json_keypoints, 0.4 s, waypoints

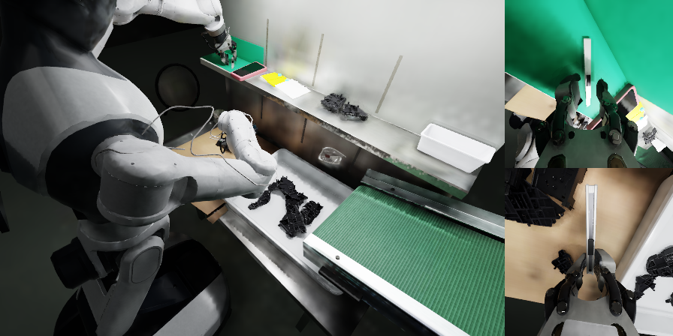R 473 30 65, 30 10 -95, 31 -95 -1, 14. L 656 320 384, 45 3 -89, 72 -60 34, 27. Camera -38 -570 803, 48 51 -71, 73 -68 0
{"right": {"points": [437.9, 17.2, 179.4, 468.1, 45.8, 65.6, 478.7, 13.3, 65.4]}, "left": {"points": [602.4, 316.3, 490.9, 672.9, 305.9, 391.6, 639.3, 334.0, 375.7]}}

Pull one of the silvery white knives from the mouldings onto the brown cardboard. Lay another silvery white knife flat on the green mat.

{"right": {"points": [436.7, 17.3, 140.5, 468.5, 39.0, 26.4, 474.7, 20.0, 26.3]}, "left": {"points": [577.6, 311.1, 526.1, 649.7, 301.8, 427.7, 615.6, 330.8, 411.5]}}
